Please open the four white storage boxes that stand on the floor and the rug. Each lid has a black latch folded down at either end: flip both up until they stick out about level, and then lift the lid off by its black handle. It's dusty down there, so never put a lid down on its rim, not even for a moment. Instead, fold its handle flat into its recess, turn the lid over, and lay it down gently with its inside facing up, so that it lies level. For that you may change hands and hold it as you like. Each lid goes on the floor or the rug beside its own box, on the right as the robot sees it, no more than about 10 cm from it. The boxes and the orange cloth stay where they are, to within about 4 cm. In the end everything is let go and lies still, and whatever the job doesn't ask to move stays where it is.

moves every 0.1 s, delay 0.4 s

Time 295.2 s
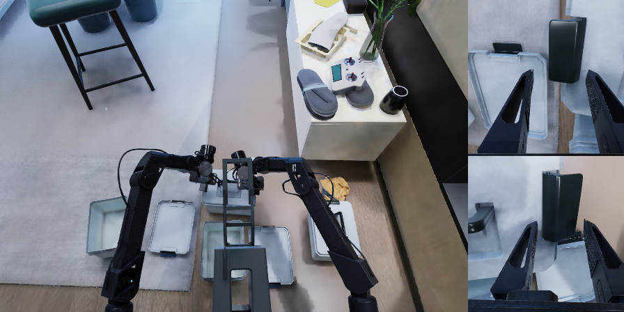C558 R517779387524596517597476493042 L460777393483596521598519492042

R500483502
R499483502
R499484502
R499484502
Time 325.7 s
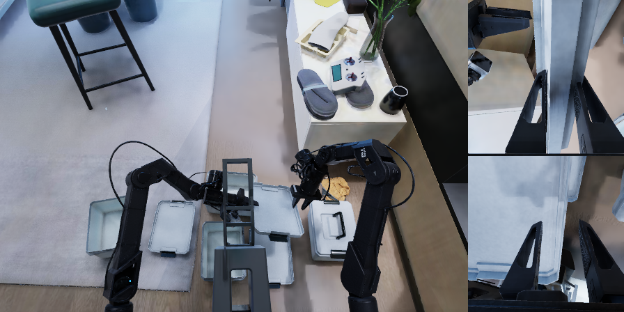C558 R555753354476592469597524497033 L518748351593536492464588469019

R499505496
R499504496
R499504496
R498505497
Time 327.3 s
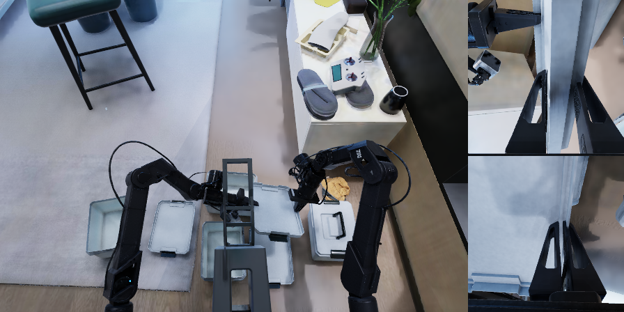C558 R554757352476592469597524497004 L518748351593536492464588469019

hold
hold
hold
L501500500500500499540
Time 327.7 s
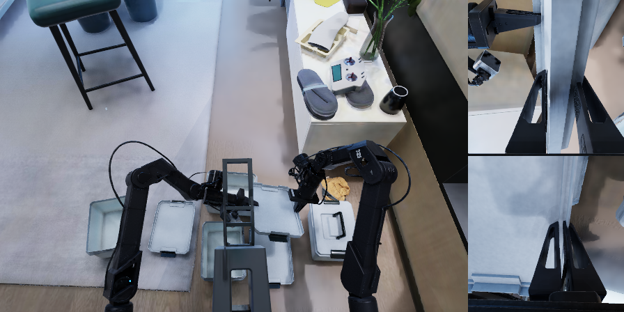C558 R554757352476592469597524497004 L518749351593536492463588469019

L501500500500500499540
L500501500500500500540
R500499502 L499501501500500501540
R499499502 L499501501500500501533
R499499501 L500501501500500500519
L500501500500500500506
hold
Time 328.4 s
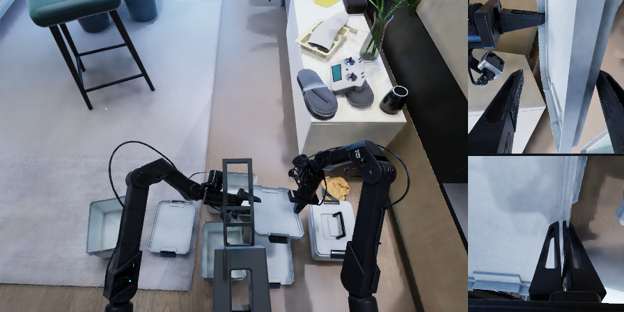C558 R554758351477592468597523497003 L518748351593535492465588468074

hold
hold
hold
hold
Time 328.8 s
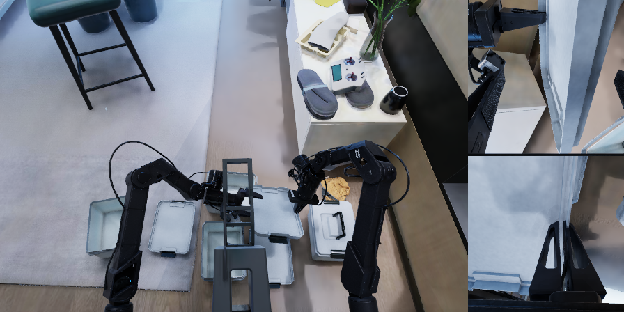C558 R554758351477592468597523498003 L518748352594535492465588469092

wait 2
L490497501
L472490503
L466487504
L478492505
L493498500
L499502496
L500501497
L500501498
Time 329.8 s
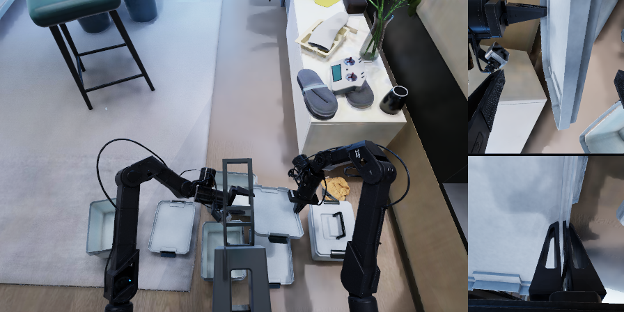C558 R554758351477592468597523497003 L509744354594534494466589469092

L500501498
hold
hold
R505506509502502497497
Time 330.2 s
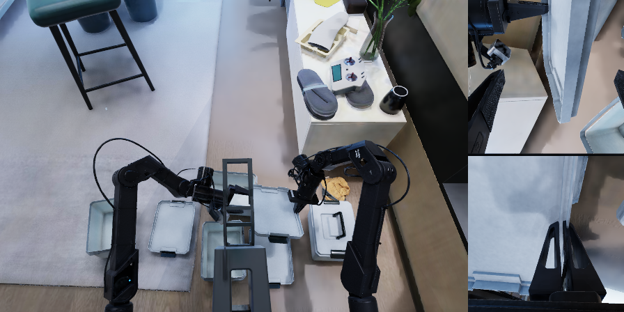C558 R554758351477592468597523497003 L508744353594534493465588469092

R520519531507509487497
R540533554513517475497
R554537568517520470497
R558530562517518472497
R545518543512512480497
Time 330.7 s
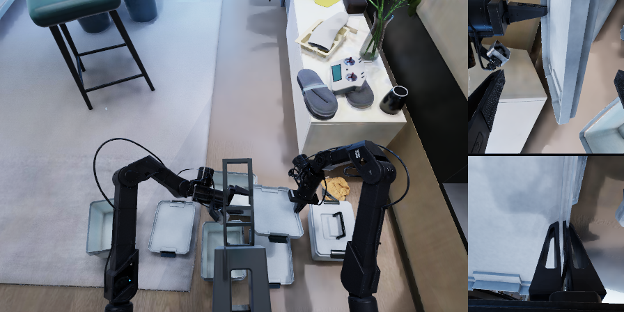C558 R557760355481594471598517494003 L509744353594535493465588469092

R522507519505505491497
R506501506
R501499503
R501500502
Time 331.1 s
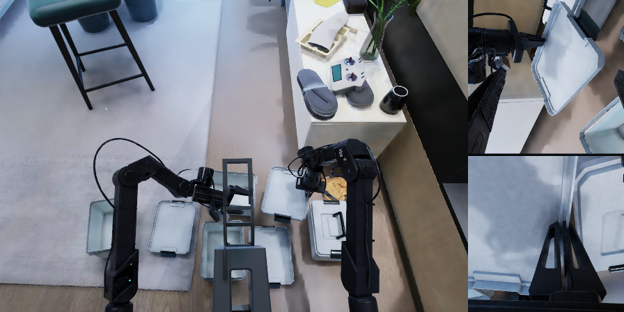C558 R576773377513599493594485470003 L509744353594535493465588469092

hold
hold
hold
R498508505501500501497
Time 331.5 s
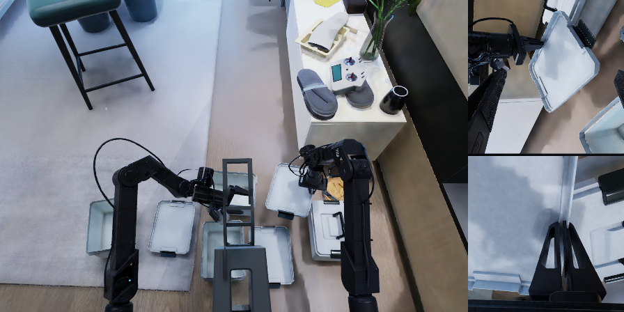C558 R577773379514599494594485469003 L509744353594535493465588469092

R494529516502501504497
R493556528504502508497
R496578531505502511497
R504583527505501510497
R510572520505500508497
R510548512504500505497
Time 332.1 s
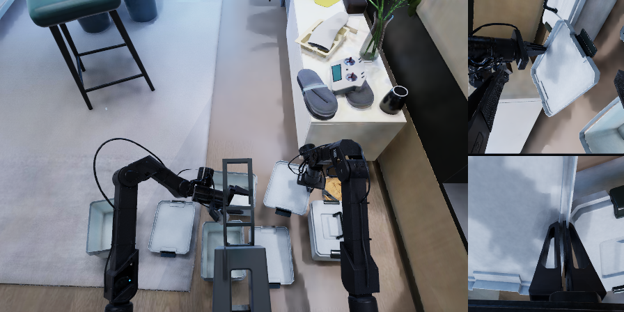C558 R574782385507600497594493467003 L509744353594535493465588469092

R507520506
R502502507
R500497506
R499497504
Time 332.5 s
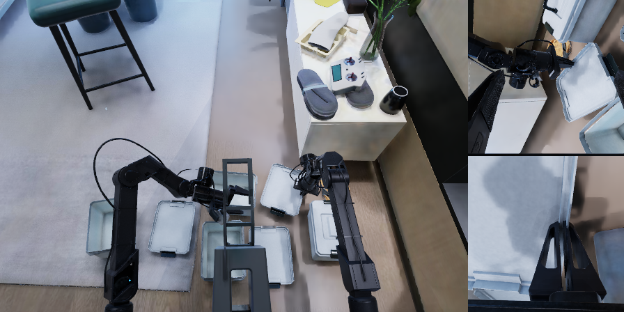C558 R576811391494600501594506466003 L509744353594535493465588469092

R499498503
R499498503
R500498502
R500499502
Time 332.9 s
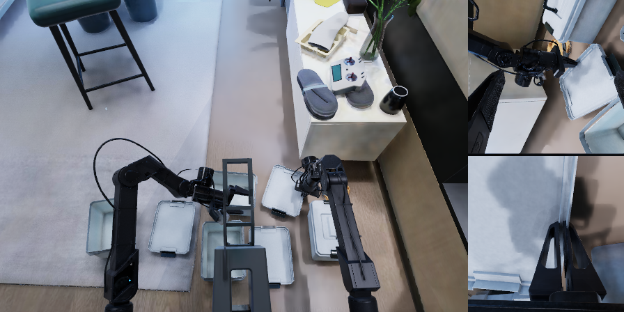C558 R577812392494600502594506466003 L509744353594535493465588469092

hold
hold
hold
R500505499
R500510499
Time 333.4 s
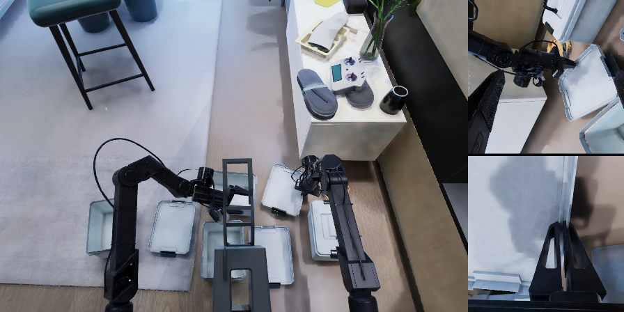C558 R577811393494600503594507466003 L509744353594535493465588469092

R500512499
R500513498
R500511498
R500507499
R501506499
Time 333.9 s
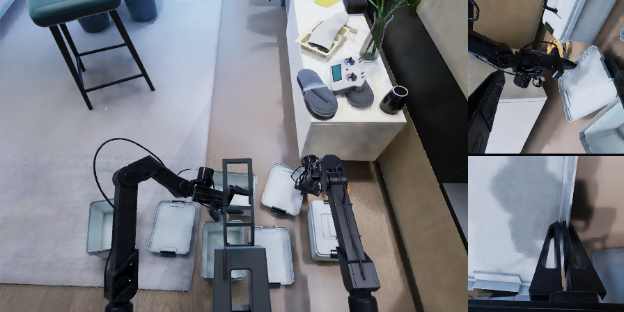C558 R577813394494600504594507466003 L509744353594535493465588469092

R501505500
R500505500
R500505499
R500505498
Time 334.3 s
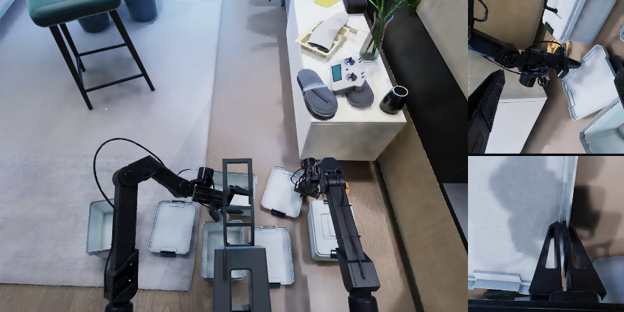C558 R577816393494600503594507466003 L509744353594535493465588469092

R501504498
R501504497499501500521
R501504497499501500521
R501504497499500500515
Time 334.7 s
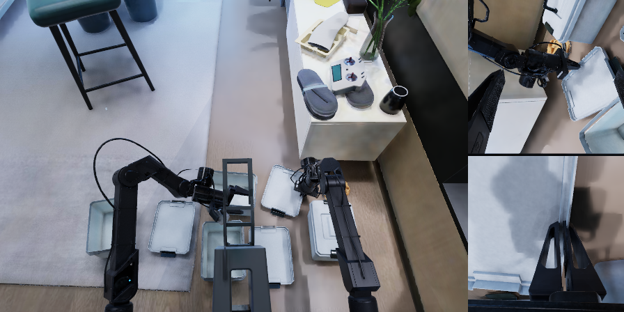C558 R576816395493600504594508466003 L509744353594535493465588469092

R501503497
R500502498
R500501498
hold
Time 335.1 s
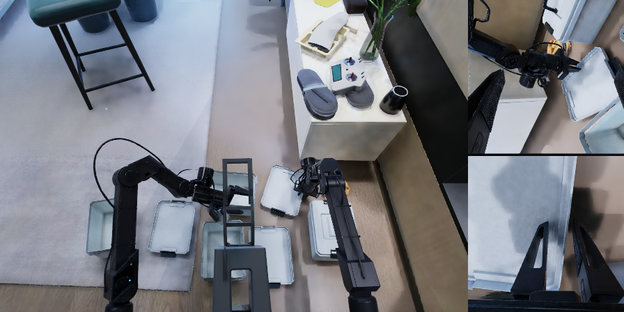C558 R576817395493600505594508466023 L509744353594535493465588469092

R500495499
R500490499
R500487499
R500483503
R500483503501500500519
R500484502501500500519
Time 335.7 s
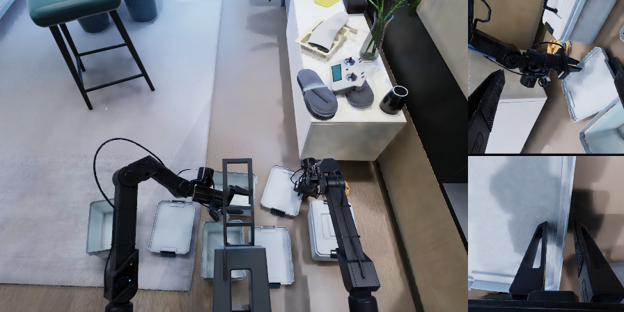C558 R576817393493600503594508466023 L509744353594535493465588469092

R500485501500500500510
R500485501
R500490501
R500495499
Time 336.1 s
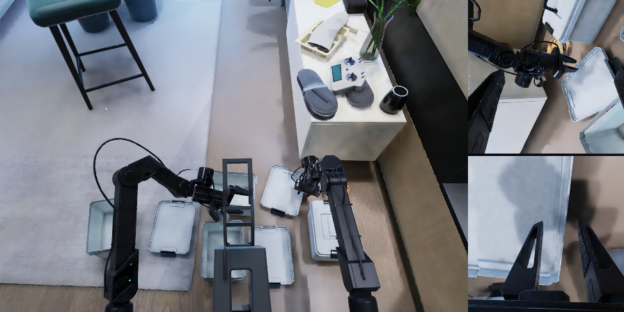C558 R576811394493600504594508466041 L509744353594535493465588469092

R500499498
hold
hold
hold
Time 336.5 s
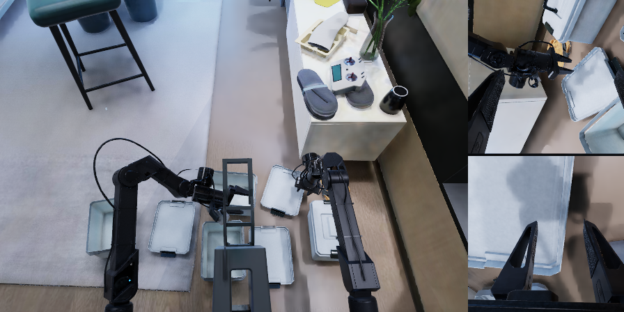C558 R576808394493600504594508466041 L509744353594535493465588469092

R501499500
R502498500501498500500
R504496500501494499500
R506495499501491499500
R507493499502490499500
R509492499502487499500
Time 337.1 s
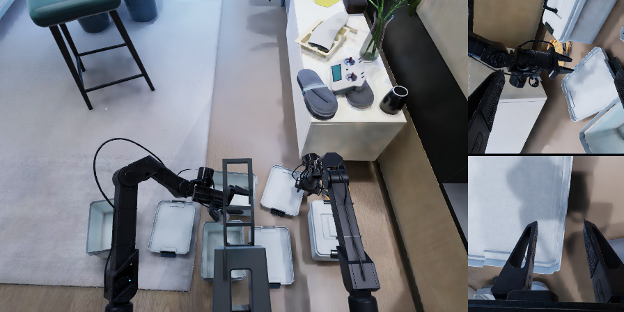C558 R576807394493600504594508467041 L509744353594535493465588469092

R510491498503485498500
R512490497503484498500
R512488495502482498500
R513487495503480497500
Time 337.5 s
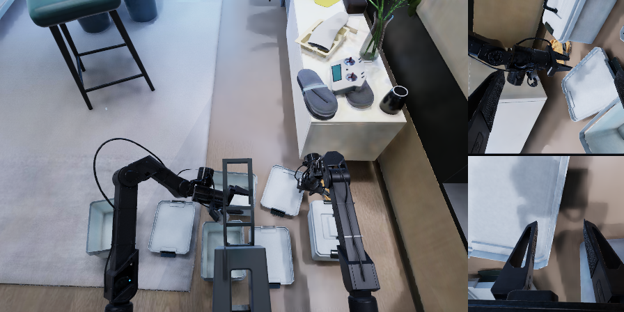C558 R579805393493600504598508483041 L509744353594535493465588469092

R513486495504479497500
R513485493503478497500
R513485491503477496500
R513484491503476496500
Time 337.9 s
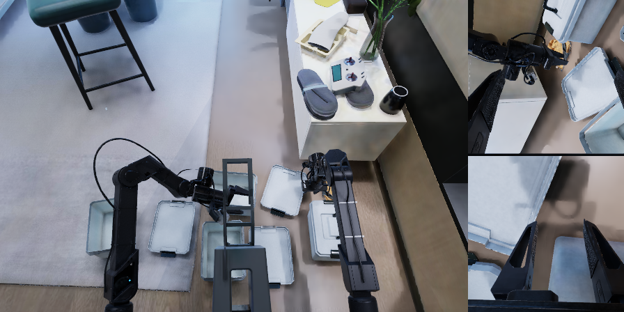C558 R583801392495600507599505510041 L509744353594535493465588469092

R512484490503476496500
R512483490503476495500
R511483489502476495500
R510483489502477495500
